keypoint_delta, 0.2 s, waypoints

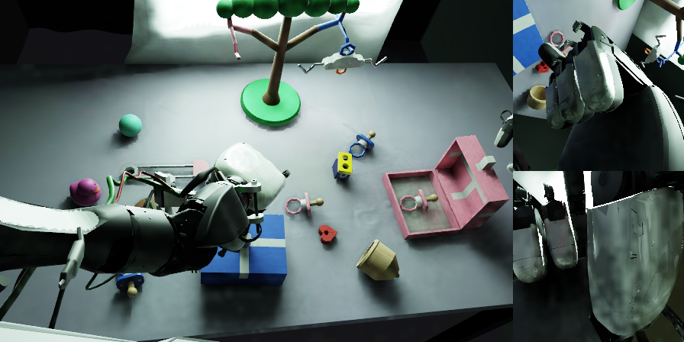R 482 542 430, -84 53 -14, 17 0 -99, 29, tips 14 99 78, 15 43 82, 21 74 13, 40 72 5, 56 71 -7. L 40 596 305, 24 96 -12, 46 0 89, 44, tips 25 -104 80, 27 -34 82, 20 -73 15, 36 -72 4, 53 -71 -8. Camera 702, 9 83 55, 99 -11 0

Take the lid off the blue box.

R500500500499500506501500494t500499500i500500500 L504506496497502495499501503
